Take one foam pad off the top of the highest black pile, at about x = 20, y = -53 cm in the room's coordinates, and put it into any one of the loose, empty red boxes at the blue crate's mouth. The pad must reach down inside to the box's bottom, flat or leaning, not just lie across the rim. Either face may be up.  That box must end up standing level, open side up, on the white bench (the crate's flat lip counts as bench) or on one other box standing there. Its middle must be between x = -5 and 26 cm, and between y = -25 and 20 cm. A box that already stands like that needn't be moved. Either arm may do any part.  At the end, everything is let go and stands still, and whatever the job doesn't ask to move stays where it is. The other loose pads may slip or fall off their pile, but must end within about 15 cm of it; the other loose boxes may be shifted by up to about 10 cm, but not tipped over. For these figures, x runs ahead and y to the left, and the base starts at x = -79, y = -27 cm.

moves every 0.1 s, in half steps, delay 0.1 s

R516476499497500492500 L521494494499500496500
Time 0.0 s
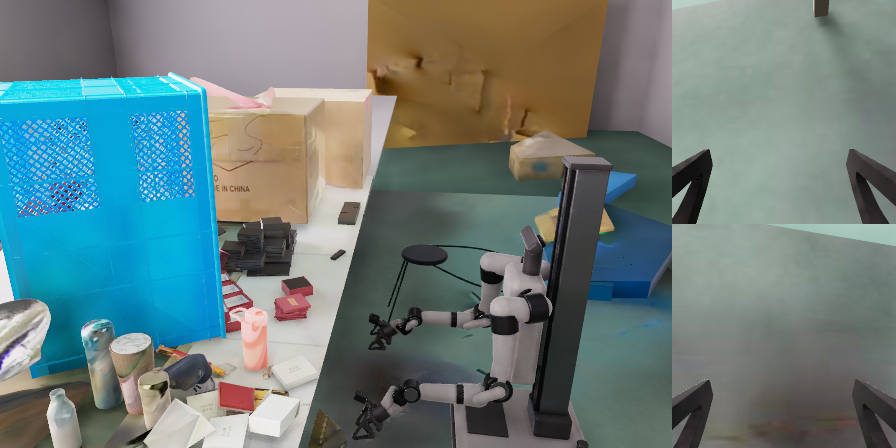C520 R537830769427564524515481597089e653780740 L516834631425566500517519597089e634781622

R531444501495502485500 L547492488500500490500
R532422499495500485500 L558490484500498488500
R523446504496500490500 L544500483500498490500
R523448504496500488500 L542498483501498492500
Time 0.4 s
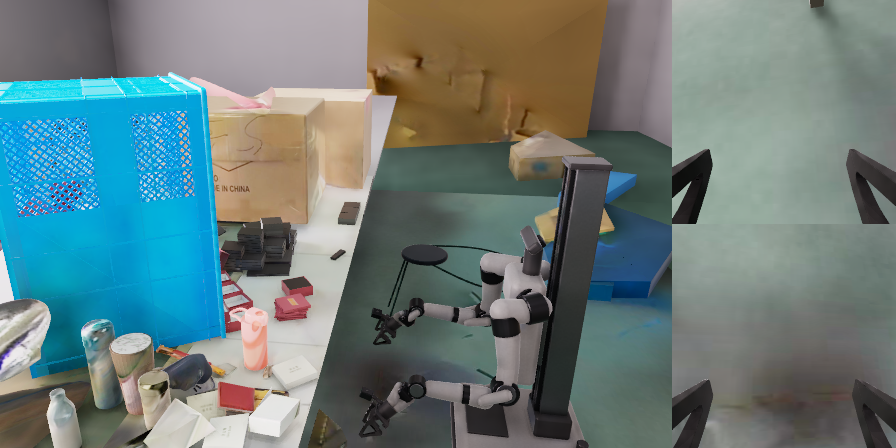C520 R543822768434572523514482597089e654780742 L523831631428570500518518597089e639782620

R531440501493502483500e489492510 L550490482500498490500e538512494
R529420501493502483500e482486515 L558488480500498490500e543512493
R512436500496500490500 L542498487501500492500
R510436500496500490500 L543500491500500490500
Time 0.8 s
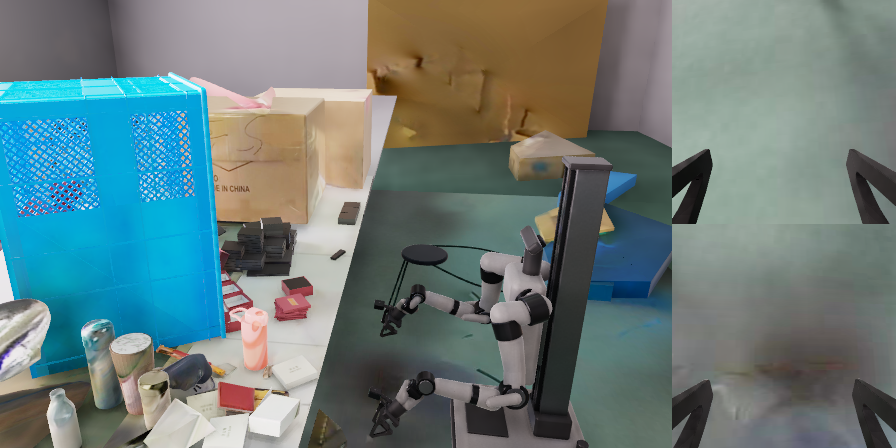C520 R550813768445581520514485598089e653778745 L532828628431573499516517597089e646784619

R520432501495500485500 L551492488500500488500
R523420502495500483500 L557484487502500489500
R507430503497500492500 L541494489503500491500
R515432516499498494500e499436545 L543498489500500490500
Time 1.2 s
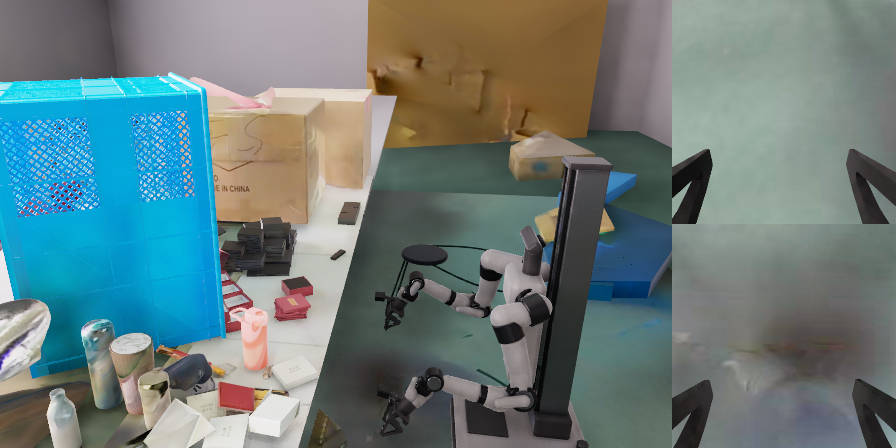C520 R553802766453587515511489599089e649773749 L540826626435576499517516597089e652784617

R510446513501502494500 L530496495501500492500
R512442512502498498500 L537488492501500492500
R508454501501502496500 L523486494
R509438503500498498500 L539488490501500492500
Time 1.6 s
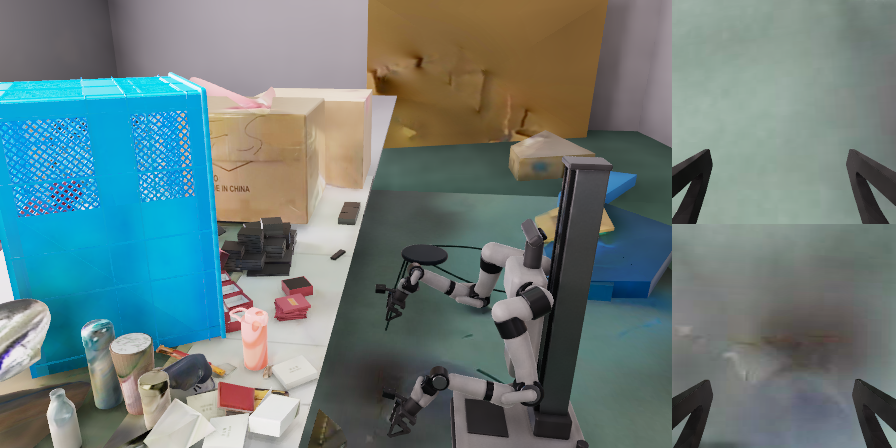C520 R555794768456588515511489599089e649764754 L547825625439579498517515597089e656778616

R506450497499502494500 L525488494501500494500
R507462503501502494500 L521492494501500494500
R509446503501502494500 L531486491501500492500
R509426503498494500500 L547478490500500490500
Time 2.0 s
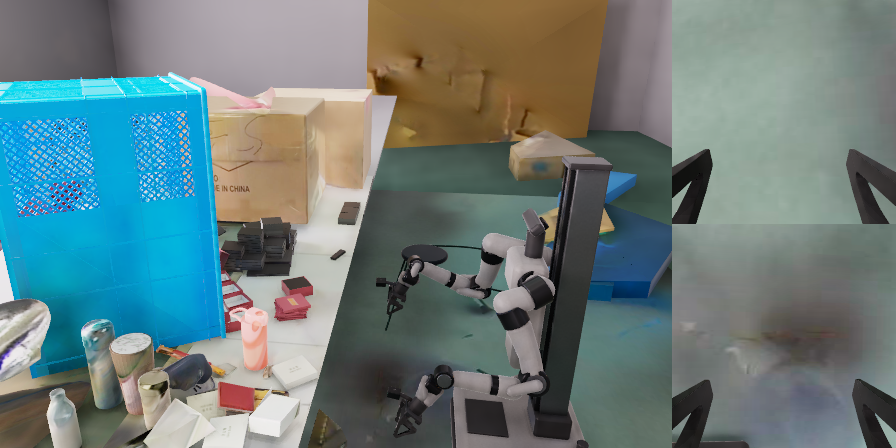C520 R556787768458590514511490599089e649754754 L551824623441581498517514598089e660769616

R509440503501502496500 L539488494501500492500
R506434509502500500500 L537482490501500494500
R506450497501504494500 L523484492
R504460499501504494500 L523490492501500494500
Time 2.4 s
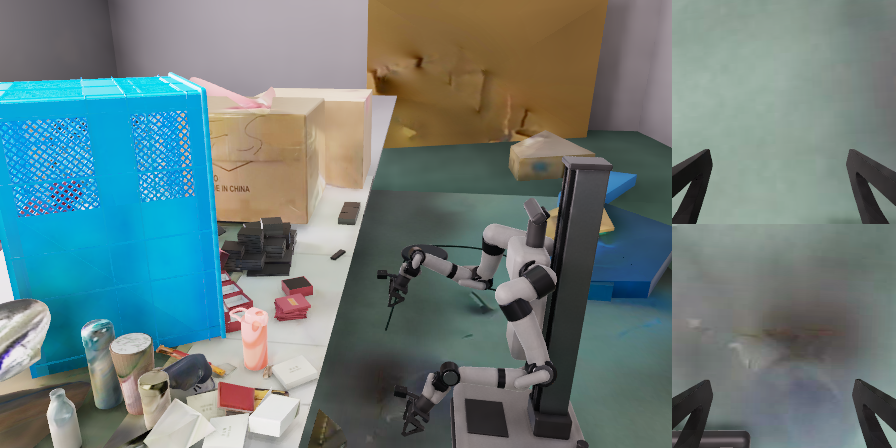C520 R558778768459590513510490599089e650744755 L558822622444583499517513598089e664759616

R504446499501502494500 L533488491501500492500
R500426502498496498500 L547476490500500490500
R503436506501502496500 L538484494501500492500
R501434508502500498500 L541484489501500492500
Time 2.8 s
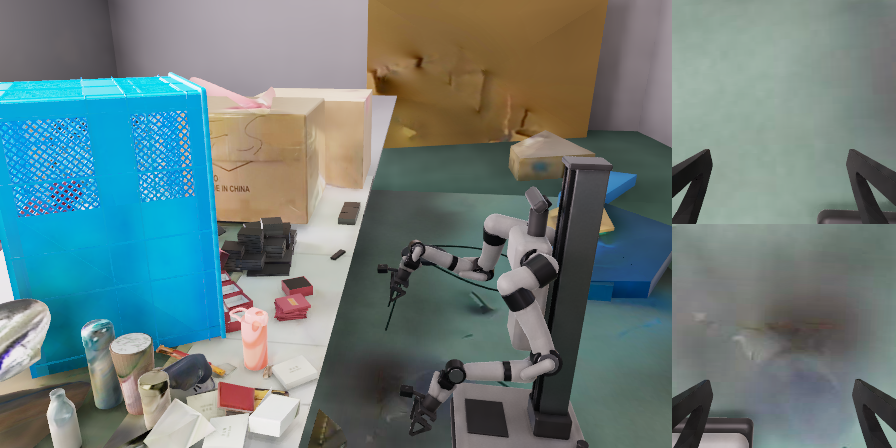C520 R559772767461591512510491599089e650736755 L563820621447585499517512598089e666750616

R500450502501502494500 L523484492
R500460502 L519488495
R500442502501502496500 L531486491501500492500
R497424505498496500500 L545478493502500489500
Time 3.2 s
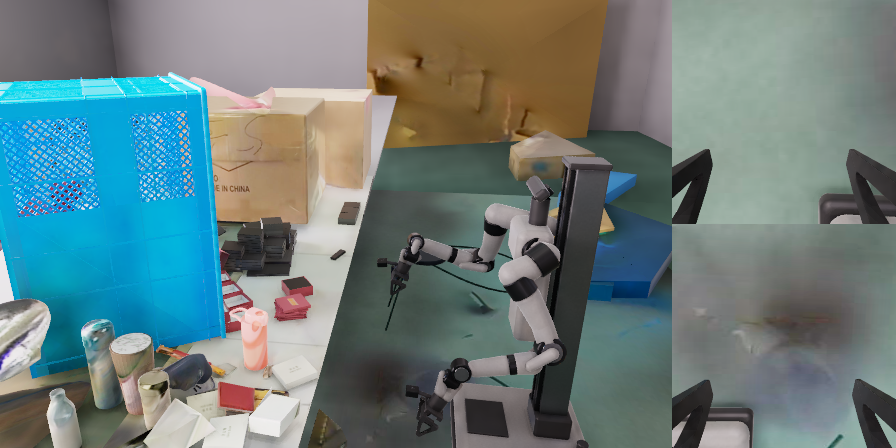C520 R559764768464593512511491599089e650724755 L569818619450586498517512598089e668740617

R499436504501502496500 L538486494503500491500
R498430511502500498500 L543486491501500492500
R500450498501502496500 L529486493501500494500
R500460500 L516484497
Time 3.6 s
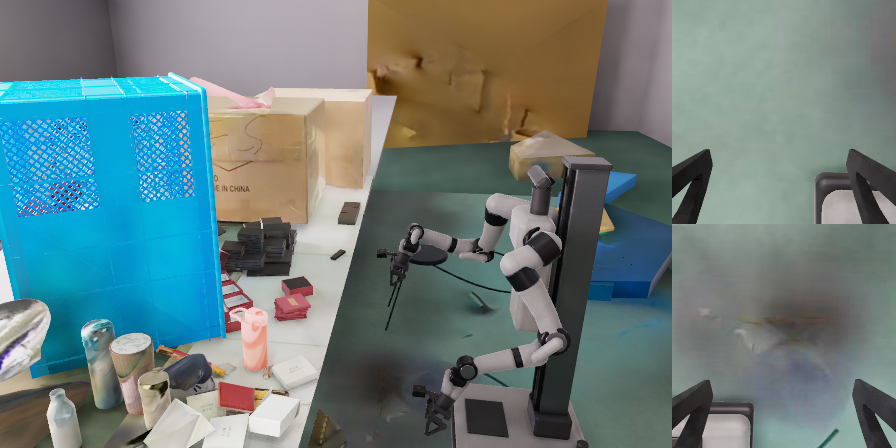C520 R559754769465593511510492599089e649714756 L576817618454589499517510598089e670730617

R500446500501502496500 L529484491501500492500
R497426505498496498500 L543478493502500489500
R503440504501502494500 L537486492501500492500
R498430511502500498500 L545488493501500492500
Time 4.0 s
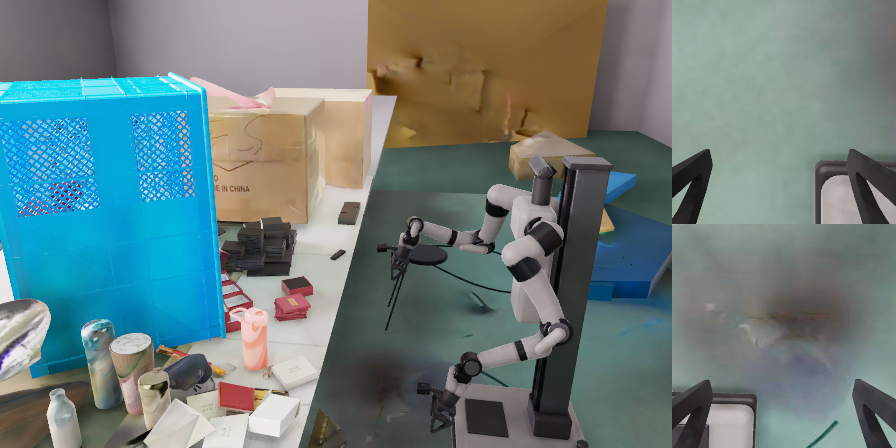C520 R559747769467594510510493599089e648705756 L581814616456590499517510598089e671722617

R500448498501502496500 L529486493501500494500
R500460498 L512482500
R500444502501502494500 L528482495501500494500
R497426505498496498500 L544478495502500489500
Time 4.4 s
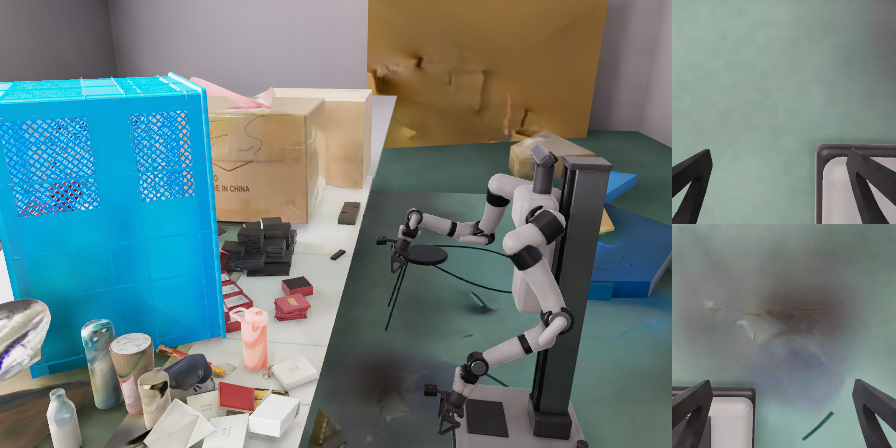C520 R560740769470595510511492599089e647695756 L587813614459591498517510598089e671713618

R499434506501502496500 L534484496503502491500
R497430509502500498500 L543484493501500492500
R500450500501504496500 L526484498501500494500
R500460502 L511482502
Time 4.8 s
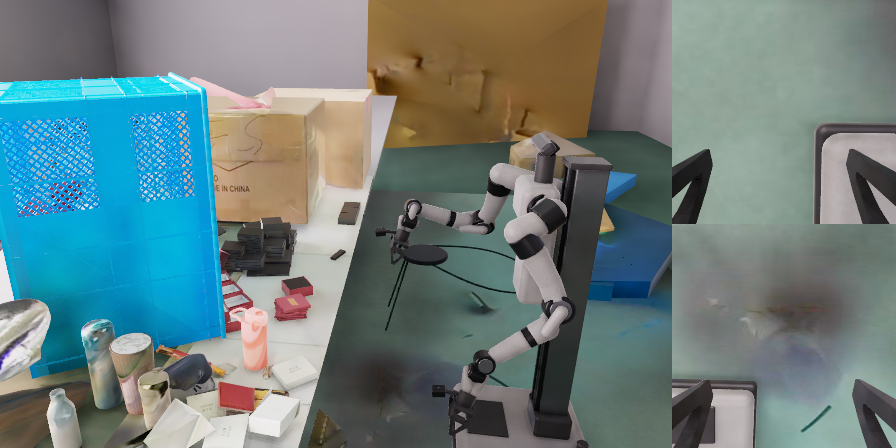C520 R559730770471595510510493599089e646684758 L595812613464593498517508598089e670704618

R501444504501502496500 L524480498503500493500
R498424511498496498500 L543476493503500491500
R502440510501500496500 L533482493501500494500
R498426512503502495500 L537480492501500492500
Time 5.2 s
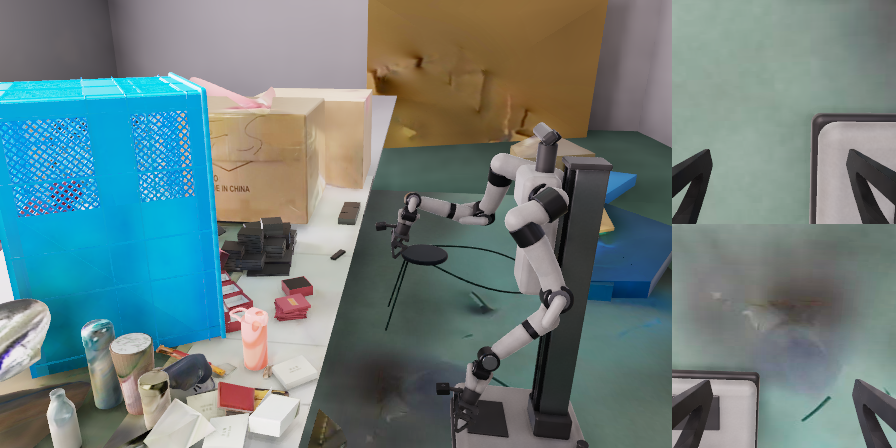C520 R560724770474596508510494599089e646676758 L598809612466594499518507598089e668696619

R500442502 L526480496501500494500
R504432513501502494500 L527472492501500494500
R504420522 L537470490503498491500
R503406528501502496500 L550470484500498490500
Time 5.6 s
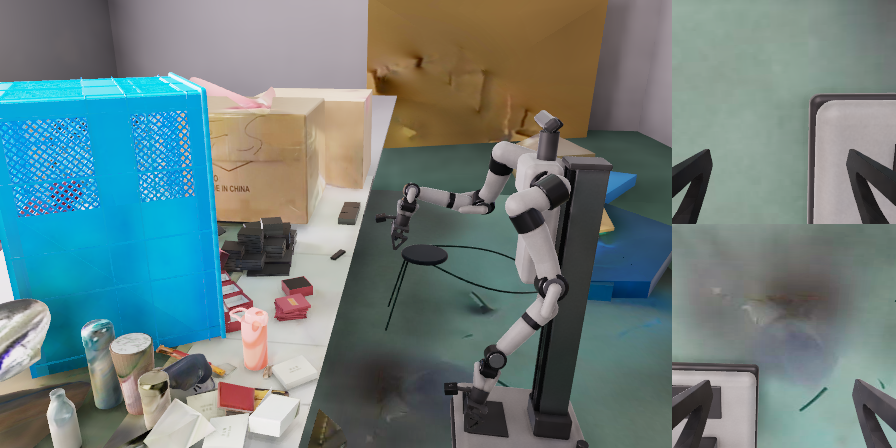C520 R561714772477597508510494599089e645663759 L607808612471596500518505598089e663686621

R502426522 L538478486501498492500
R505430528502500500500 L535476490501498494500
R507424529499496504500 L529466491503498493500
R511422545501494504500 L543472489503500491500
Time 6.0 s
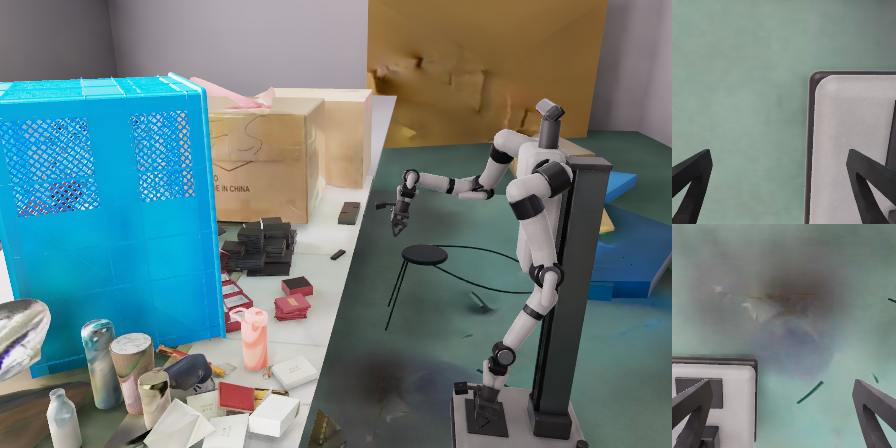C520 R562702776478597506510496599089e645650763 L614804610475597501517504598089e661678622

R504438536503496504500 L562490480498500488500
R502440536501494508500 L568494485500500488500
R506440536496492511500 L559486490502498489500
R511432555500492512500 L553480489502498489500
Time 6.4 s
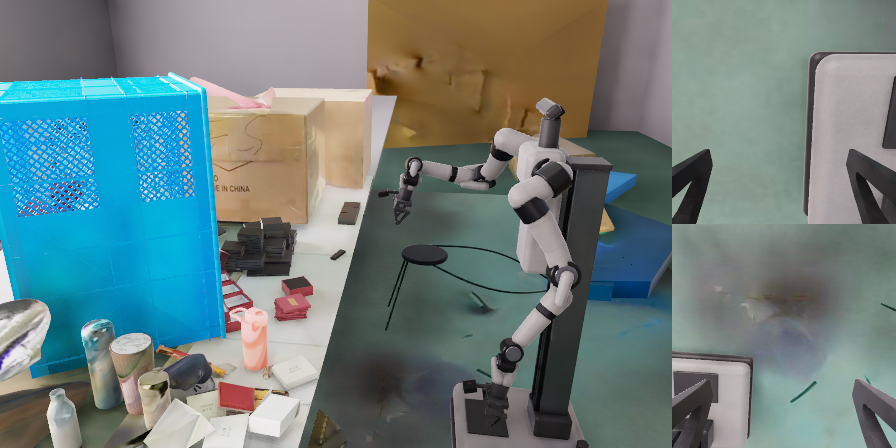C520 R563691783475597505506497600089e648641771 L624801608481598500516503599089e672676619

R509450541501494508500 L546488486500500490500
R508452539501494508500 L547482488500500490500
R509448543498492511500 L543468489500498490500
R513444557500492510500 L544462485500498490500
